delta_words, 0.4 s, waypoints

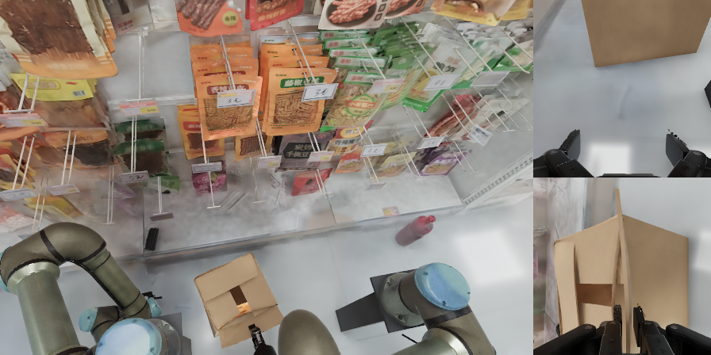R 68 1232 89, -26 71 66, 25 71 -66, 15. L -310 1483 183, 63 75 21, 23 7 -97, 88. Camera 1539, 8 86 50, 100 -9 0

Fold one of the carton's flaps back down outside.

R right 9 down 13 near 15 tipnear 2 ccw 1 tipright 2 open 36 L right 0
